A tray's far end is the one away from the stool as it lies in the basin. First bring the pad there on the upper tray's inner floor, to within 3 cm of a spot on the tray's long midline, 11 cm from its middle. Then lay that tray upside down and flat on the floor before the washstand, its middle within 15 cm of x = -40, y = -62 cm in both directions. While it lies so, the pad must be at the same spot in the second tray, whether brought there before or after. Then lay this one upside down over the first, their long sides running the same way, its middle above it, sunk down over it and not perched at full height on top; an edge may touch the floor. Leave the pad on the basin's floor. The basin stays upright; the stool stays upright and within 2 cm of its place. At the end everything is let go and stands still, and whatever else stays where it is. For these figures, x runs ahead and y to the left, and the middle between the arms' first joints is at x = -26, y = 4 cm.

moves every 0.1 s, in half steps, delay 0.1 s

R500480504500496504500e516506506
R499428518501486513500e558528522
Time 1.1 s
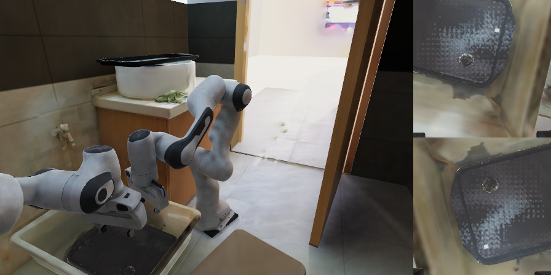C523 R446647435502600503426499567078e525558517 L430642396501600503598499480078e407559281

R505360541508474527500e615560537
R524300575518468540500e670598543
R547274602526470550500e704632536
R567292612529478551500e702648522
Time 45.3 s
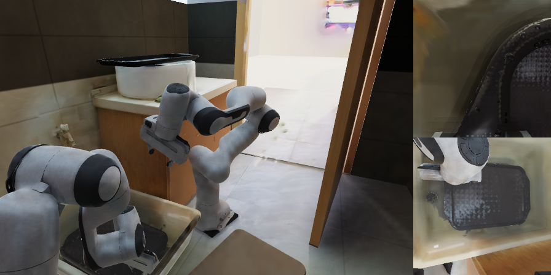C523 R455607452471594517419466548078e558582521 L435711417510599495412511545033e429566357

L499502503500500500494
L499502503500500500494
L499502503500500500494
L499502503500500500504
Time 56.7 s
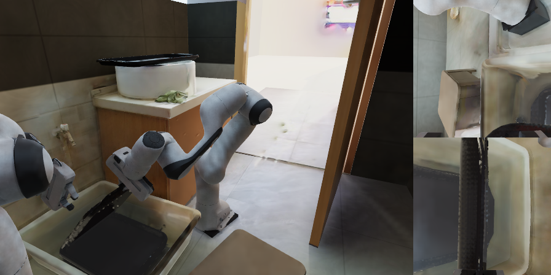C523 R418632447449582526428442538003e542562497 L389628411574556462449583523053e403556336

R509394490488498473497 L473512414503504497500
R509386490488494473497 L485516417505504496500
R508386492489494474497 L493518426505502496500
R520388496492482482497 L498516451505502498500
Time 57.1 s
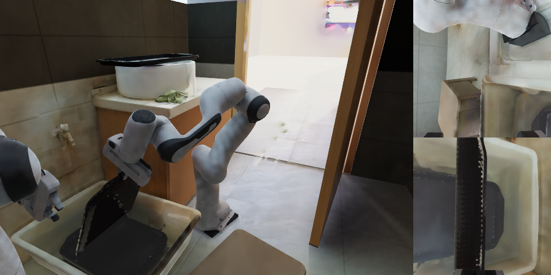C523 R420617447462590519419457540004e541563503 L385629398574555461450584522053e402554328

R532390499494470487497 L499512472506502499500
R537408499494468492497 L496510491509502500500
R545408504495464494497 L494510501507502501500
R549406507497462493497 L493510503507502501500
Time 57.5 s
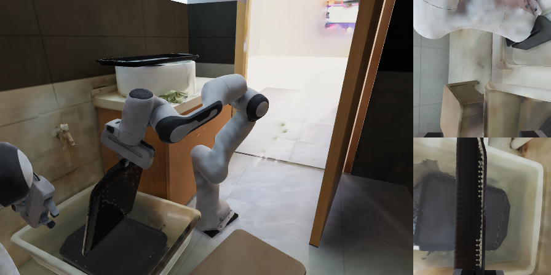C523 R424607447464593512412462529004e542564508 L386629395575554462450584522053e403553325

R544410506497464493497 L493510503507502501500
R546404506496464491497 L495510502504502500500
R545400504497464488497 L496506502
R543404503497466488497 L496504502
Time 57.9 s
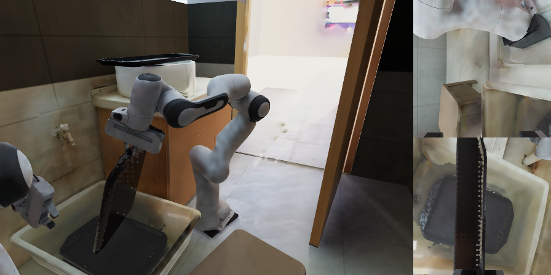C523 R431596449467594505407466512004e544567516 L385630395574556462450583525053e403553325

R543400503498466486497 L499510507505508502500
R542398501498464486497 L500518515511516504500
R542400501500466485497 L504524518513520505500
R541396499499466483497 L506530524516524506500
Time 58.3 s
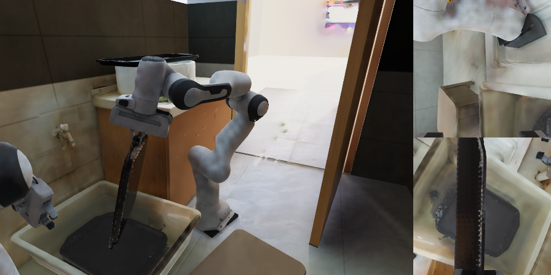C523 R438584450473596500404473495003e543568520 L384632396571559462450581532053e403553325

R543394498501466482497 L508536527516528506500
R540394497502468479497 L507538530516530506500
R539392494504468479497 L508540532516530506500
R535392489505468478497 L507542534516530506500
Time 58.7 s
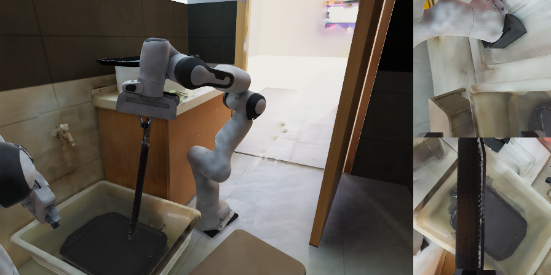C523 R447572452481598496404480479003e540568523 L385636398564565460453575547053e404553326

R528394485507468477497 L505544535514530507500
R529394483509468476497 L504544533515532509500
R529394481508468474497 L504546533515532509500
R530394480509470476497 L506544532514530507500
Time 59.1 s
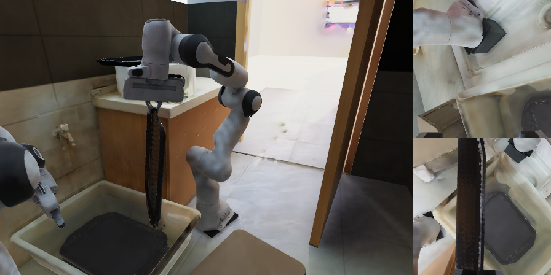C523 R454559453491600497408490462003e534564522 L385641402555572458458567561053e404554327

R534394478509470476497 L506544532516530506500
R538394477512468477497 L508544532516530506500
R539396474513468479497 L508544532515530509500
R542400471513468481497 L511544530515530509505
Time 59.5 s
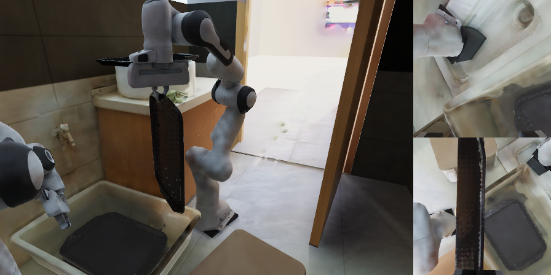C523 R462547453501600501415501448003e527560519 L386646406546579459466558574053e405554329

R546402466512468484497 L514544531515530509505
R549406463512468484497 L516544530514530507500
R554412459513466485497 L517544528514528507500
R558418454512464488497 L518542527517528508500
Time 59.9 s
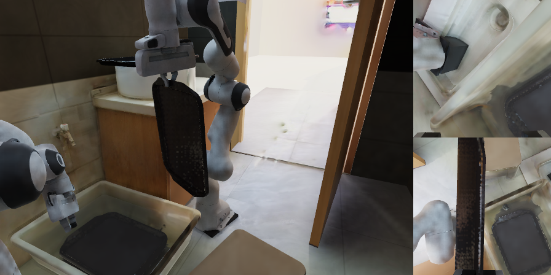C523 R472536451508599507425510434003e519556512 L388651409536585461476549584057e406554329

R559424452510464489497 L520542524517528508500
R565434449509464491497 L528544523517528508500
R567442448508464494497 L534544522517528508500
R569448449508466494497 L538544522517528508500
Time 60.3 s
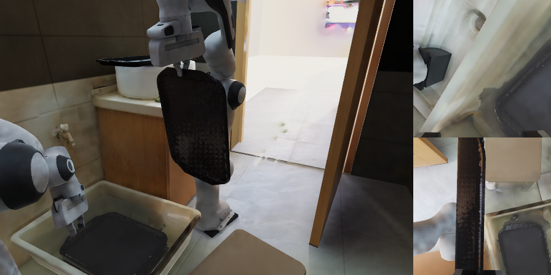C523 R483527446509599512439515422003e513553505 L390657413527590465487539591057e407554329

R572456450506466495497 L552548523514526507500
R575464451505466496497 L564552522514524507500
R577470452505468498497 L571556523514522507500
R580476458504468498497 L577556520512522508500
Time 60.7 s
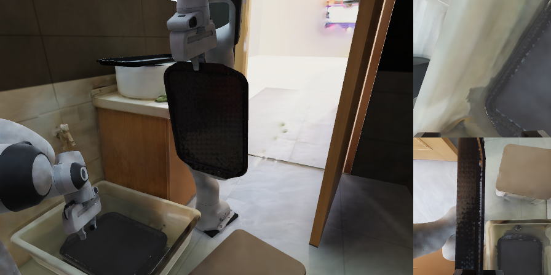C523 R496523441507599516456517412003e510552498 L399663417520594471499530596057e409554330

R584482463504466498497 L580556517511520506500
R583486465503466497497 L580556517510520507500
R583490476505466496497 L582556516510518507500
R584494482505466496497 L582558518510518507500
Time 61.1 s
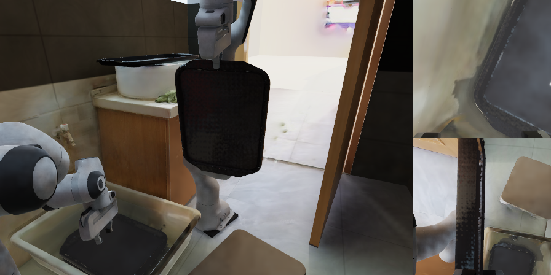C523 R511522437504598517473517405003e509552494 L411669419514596477509522597057e412554331

R582496488505468498497 L582558518509516505500
R582498497505466498497 L582560518509516505500
R583500505507466497497 L585560519509514505500
R581500510507466497497 L585560519509514505500
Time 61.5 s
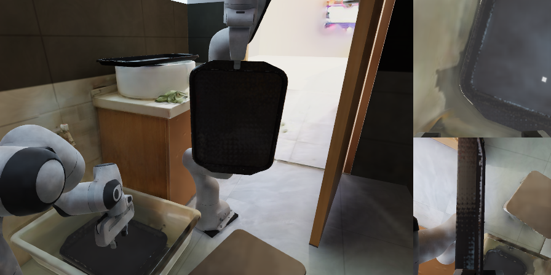C523 R525522437500598518492518402003e511552492 L423676421509598483520515597057e415554333

R578502518509468496497 L585562519509514505500
R576502523509468496497 L588562520509512505500
R576502528512468497497 L585564519508512508500
R572502534512468497497 L587564518508510508500
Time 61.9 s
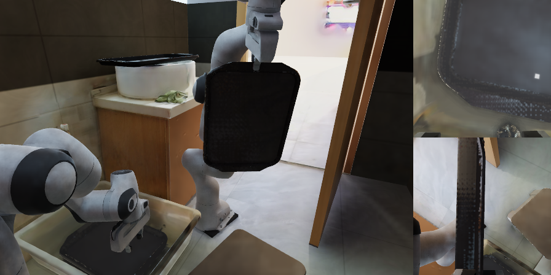C523 R539524442496598520510520403003e513552493 L435682423506599490531508595057e418556338

R572502538513468499497 L588564520508510508500
R562500536513470499497 L583562520508508508500
R541498523510478498497 L563552518504504505500
R530496519510482498497 L552546518502500505500
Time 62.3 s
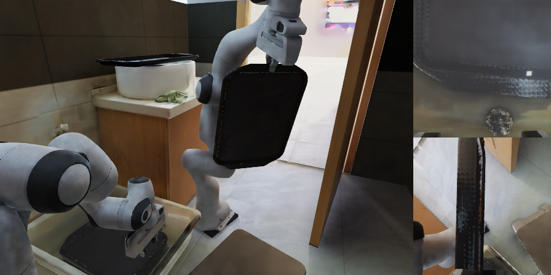C523 R551526449491597522526524406003e515552494 L447688423503600496540503592057e422558342

R520494515510484498497 L542540521502498504500
R516494512510486498497 L538536522502498504500
R514494511510488498497 L538534522
R510492509509490496497 L533534520500496504500
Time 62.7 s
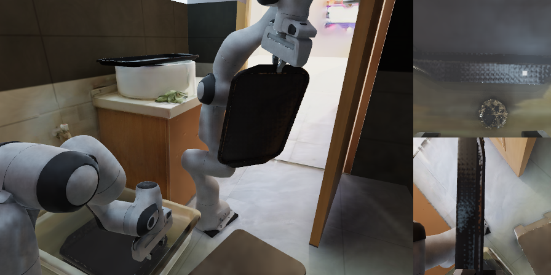C523 R556526453488597522534525409003e516553494 L452690424502600499544500590057e425559345

R507492506509494496497 L530532519500494504500
R503490503509494496497 L529532520499494503500
R501490502507496497497 L528532518499494503500
R501490502508494499497 L526532519499494503500
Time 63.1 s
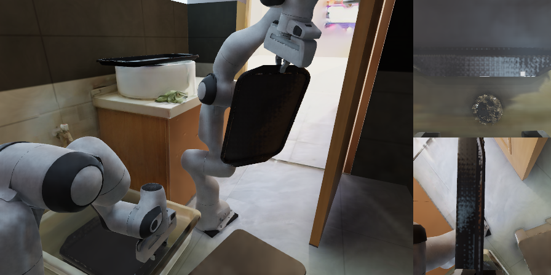C523 R559527456487597523538526411003e516553494 L454692425501600500546499589057e426560346

R500490500508496499497 L525530517499492503500
R497490497508498499497 L521528517498492501500
R490490491507500497497 L518526516496490502500
R484490489507500497497 L514524516496490502500
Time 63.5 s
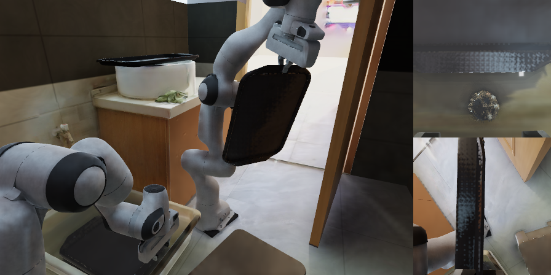C523 R561527457486596523540527412003e517553493 L456693425501600501547498588057e427560347

R484488488507502497497 L512524517496490502500
R484488489507502497497 L511524515496490502500
R484488489507502497497 L511524515496490502500
R486490489507502497497 L510522513496492502500
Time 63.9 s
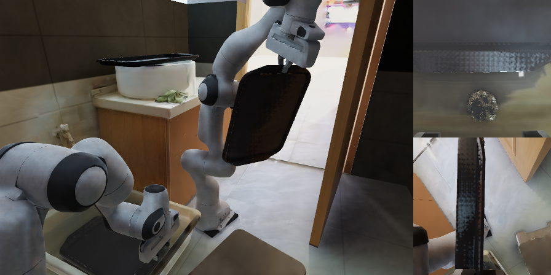C523 R560527457486596524540528412003e516553491 L457693426501600501545499589057e427561348

R489492490 L507518510496494502500
R494496492 L502510505
hold
R503502503 L497494499
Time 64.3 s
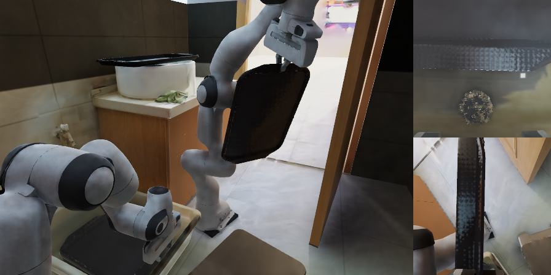C523 R559525455488595527540530413003e515553488 L458697427500600500543500590057e429563351

R503502507 L496490495
R504502509 L496490495
R503502507 L495492494
R502502505 L496492495
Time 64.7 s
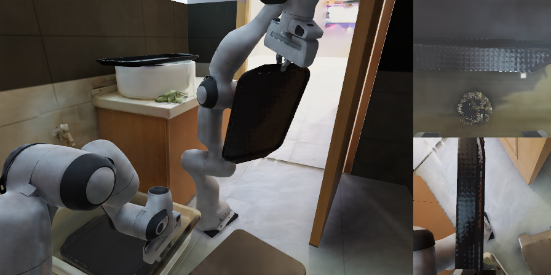C523 R559525455488595527540530414003e515553487 L458697427500600500543500590057e429563352

R502502504 L498490495
L498490495
L500490496
R499504498 L498492496
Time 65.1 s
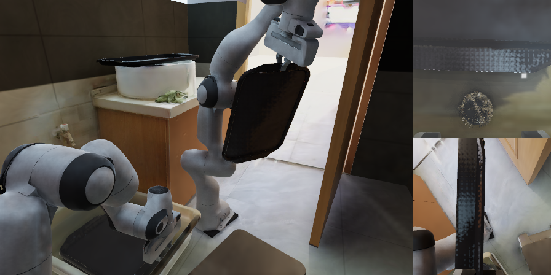C523 R559525456488596526540529413003e515553488 L458696427500600499543501590057e429563352

R498504496 L498496496
R498504495 L498500495
R498504496 L498502495
R501504497 L498502495
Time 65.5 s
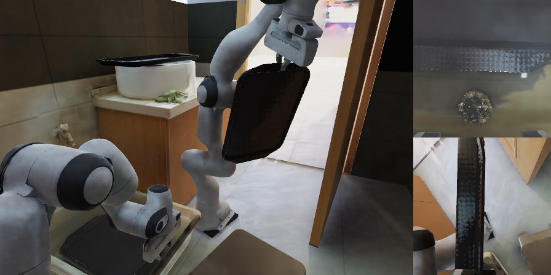C523 R559525456488596527539529413003e515553488 L458695427500600499543500590057e428562351

L498502495
hold
hold
hold
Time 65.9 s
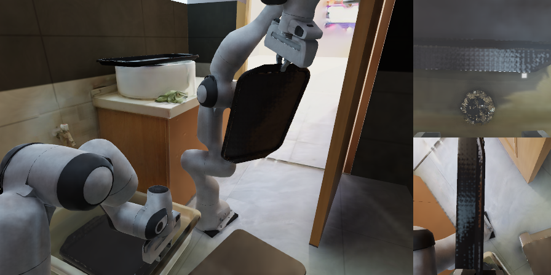C523 R559526456487595527539530413003e515553489 L457696427500600499543501590057e428562351

hold
hold
hold
hold
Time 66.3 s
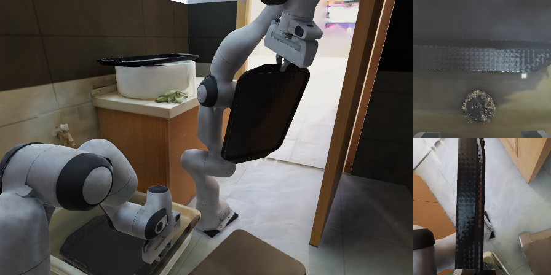C523 R559526456488596527539529413003e516553489 L457695427500600499543501590057e428562351

hold
hold
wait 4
R520502520500488500497 L499524498500500500505
R540506541503480501497 L498546495500500500505
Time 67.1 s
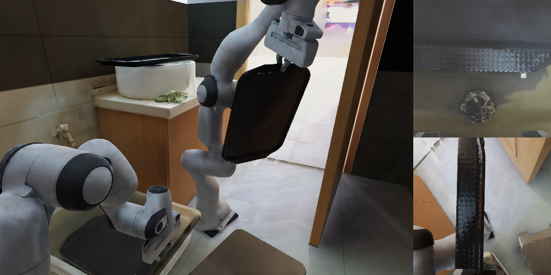C523 R559526456488596527540529413003e516553489 L457695427500600500543500590058e428562351

R559510559503472503497 L497568493
R568512575504468505497 L498584496
R570512578507468506497 L501596502
R565512578507468506497 L501600506
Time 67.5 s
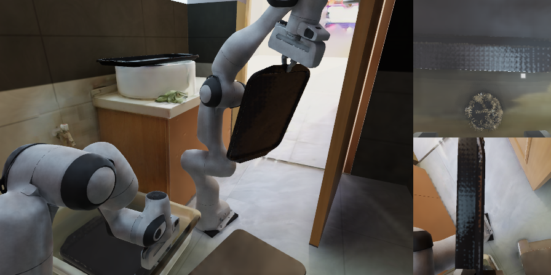C523 R569528466482595525552531420003e518553490 L456702424500600501543499590060e430564354

R557510573509468505497 L502586510
R548508568510468502497 L506572513
R541506563508468503497 L507560516
R537506563507470501497 L509544520498500501495
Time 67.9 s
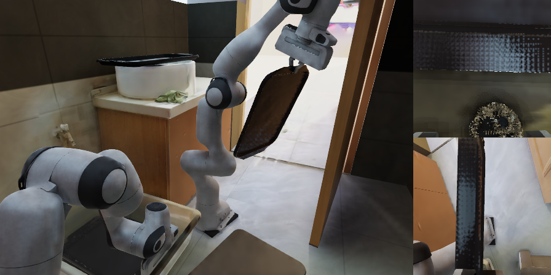C523 R578530480476594524563534430003e520554490 L456711423500600500543500590060e432569360

R535506568507468501497 L510536522498500501495
R533506569507470501497 L508532523
R529508570505470502497 L507528521500500500489
R529510575503470503497 L508528518500500500489
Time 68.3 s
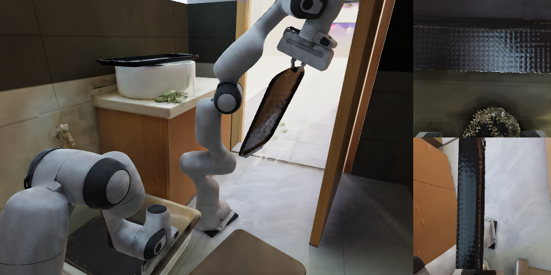C523 R583532492471593522573536442003e522554487 L456713423500600500543500590045e433570361

R527510576503470503497 L508526518498500501489
R523510577503470501497 L507526516498500501489
R520510579504468500497 L507526516498500501489
R517508578504468500497 L507526515498500501489
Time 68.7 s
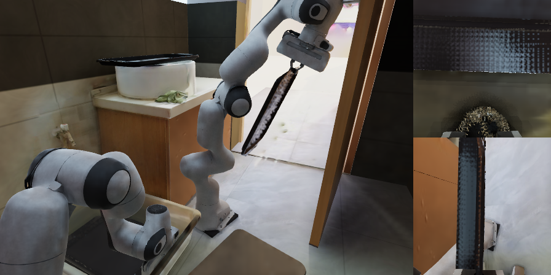C523 R586534506466593517581538455003e526556487 L456713424500600501543499590019e433570362

R512510580502468499497 L506528513498500501490
R509512584502466499497 L504524509498500501489
R508510582504466498497 L502520505498500501496
R503512582502464499497 L500520500496500502495
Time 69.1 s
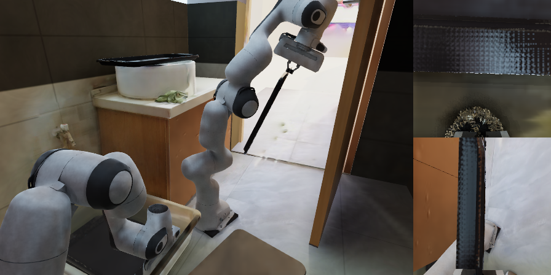C523 R587536520463592511588538470003e529557490 L457714426500600501543499590005e433571363

R499514581502462499497 L498518496
R499514571504464498497 L498520496
R494514570504460498497 L498520496
R492516571504456498497 L498520496
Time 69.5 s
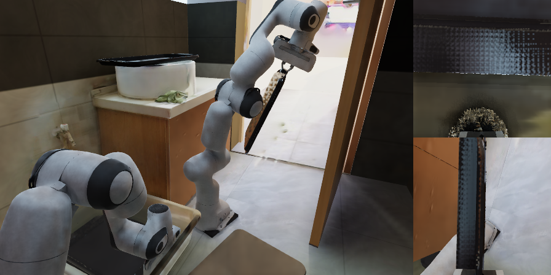C523 R585538533462592504591538487003e532557494 L457714426500600501543499590000e433571363

R495514557502462499497 L498518496496500502504
R491516563502458499497 L498518496
R488518567503454501497 L498518496
R485520570503448501497 L498518496
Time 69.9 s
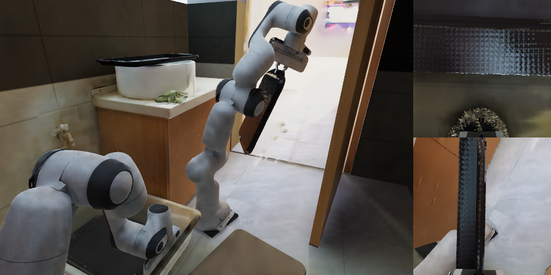C523 R582541544462592496592538506003e533558498 L457714426500600501543499590000e433571363

R481522574503444501497 L498518496
R479522566503444501497 L497488497
R480522559501446502497 L497458497
R487518539500458500497 L495450498
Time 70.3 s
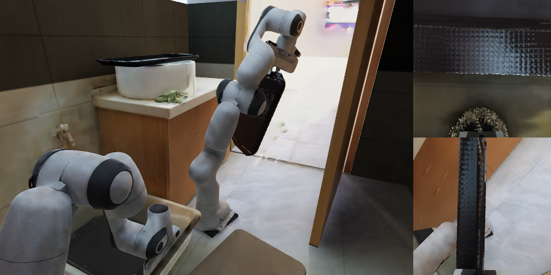C523 R577544556464592487587538532003e535559503 L457714426500600501543499590000e433571363

R490518533500462500497 L469444509
R491520530500462500497 L441440520
R493518529500464500497 L424440525
R494522531500462500497 L408448530
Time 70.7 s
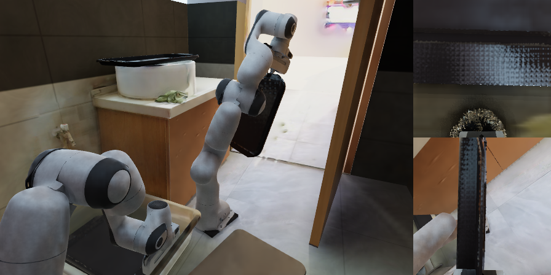C523 R574547561467592480579539548003e535560505 L453711429500600500544500590000e431570363

R493524534500462500497 L405456532
R495526533502462499497 L408464530
R496528530501460497497 L409470532
R496530526501460497497 L410474534
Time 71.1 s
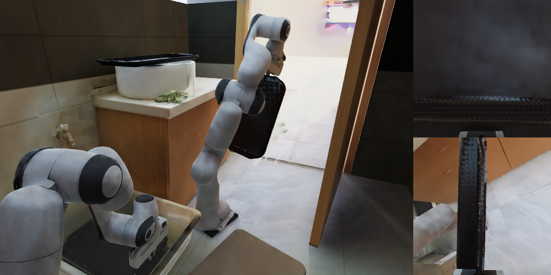C523 R571550566470592474568539562003e534559506 L439709435499600501544500590000e425570364

R498530521501462497497 L412478535
R500532515501462497497 L413482536
R504534509501462497497 L413488541
R505536506500462496497 L416492542
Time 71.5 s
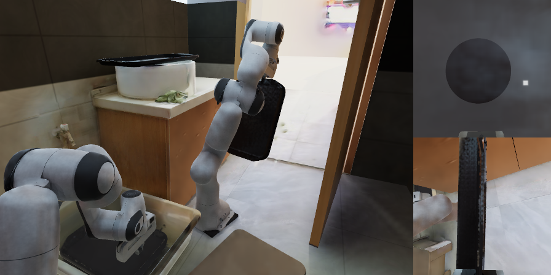C523 R569555570476592469555539574004e533559504 L426708441499600501544500590000e420571365

R509540500500460496497e502496464 L416494542
R513544494500460496497e508500455 L415494544
R515546489500460496497 L417494544
R521554478500460496497 L417492544
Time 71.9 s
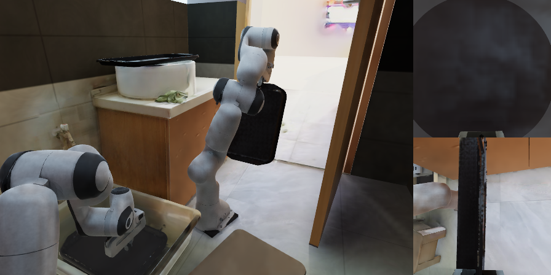C523 R570562570482592465540540583004e532558500 L412709447498600501544500590000e415573369

R526560471503460497497 L415492544
R530564465505460498497 L417492544498498495500
R537566455505462498497 L417490546498496495500
R540568447507464497497e558538400 L417490546498496495500
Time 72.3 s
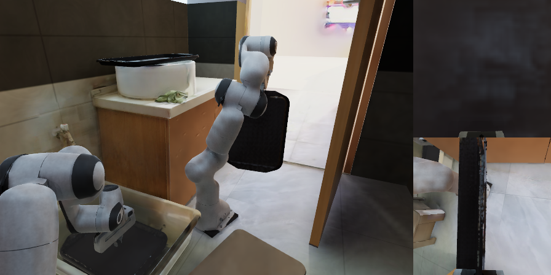C523 R572572567488591460524542588004e535559491 L399710453498600500544501590000e410577372

R541568445509466496497 L420490547498496495500
R544566441509468496496 L421490548
R543564439510470493496 L419490549
R543560439510472493496 L419490549
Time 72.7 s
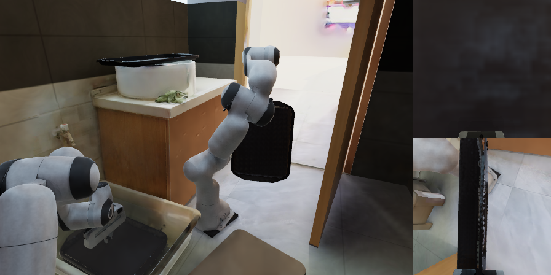C523 R578584559492591458510542590004e540563480 L386711459498600500544501590000e405581375

R545558438510474493496 L424492547
R545556438512476492496 L430496544
R547552438511476491496e531558407 L437498541
R547550438511478491496e524558411 L459494531
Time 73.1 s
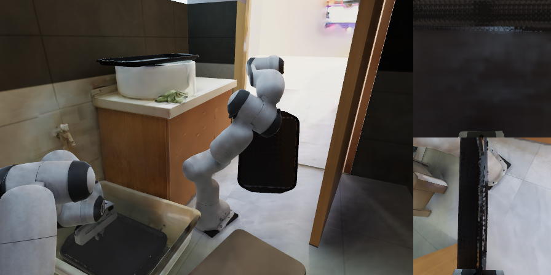C523 R584596550495591458499542591004e545569469 L374713464498600499544501590000e400586379

R549548437510478489496 L479488522
R549546437510480489496 L496480515
R549546439512480488496 L504476509
R546542442512482488496 L507472506
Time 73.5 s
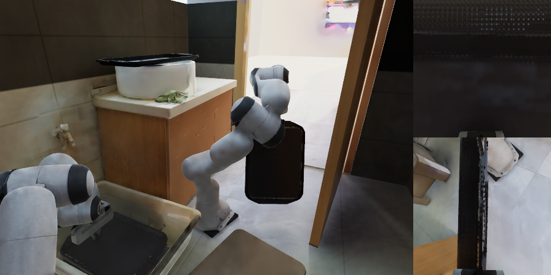C523 R590606541498591458490542590004e546575459 L371715467498600499544501590000e398589380

R544536447512484488496 L506474504
R539528459510486489496 L504478500
R533522470510490487496e505544452 L505482496
R527518482510494487496e503534463 L501486493
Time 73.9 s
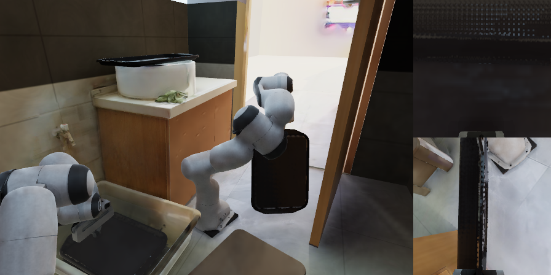C523 R594614534500592460484540590004e546580452 L372713468501600499543500590000e398589380

R524514489509496485496 L500490491
R523508492507496486496 L500496489
R524502494506496484496 L500500489
R524498494507496486496 L502502490
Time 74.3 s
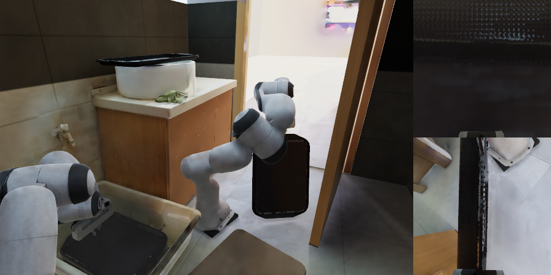C523 R594619532500592460483539591004e546582449 L372711468500600499543501590000e399588380

R524498494507496486496 L501502493
R525498493507496486496
R525496493507498486496
R524490496507498486496
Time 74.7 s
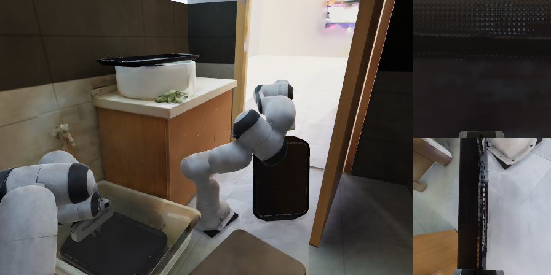C523 R595621532501592460483540590004e546583448 L372711467501600498543501590000e399587379

R523486497508498488496
R523486498508498488496
R523486498508498488497
R523486498508498488497
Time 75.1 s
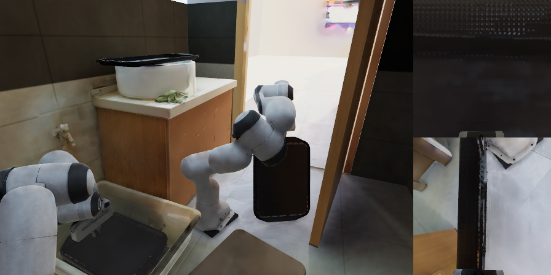C523 R595621531502592460483540590004e546584447 L372711467500600499543501590000e399587379

R519484498508498488497
R511484500505498491497
R503488501504498494497
R499492503
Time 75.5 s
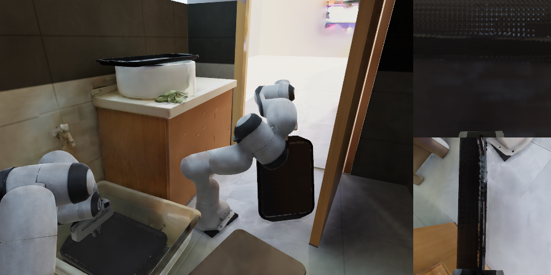C523 R598620531506593464484536592004e547586446 L372711467500600499543501590000e399587379

R498496501
hold
hold
R495510524488502499497
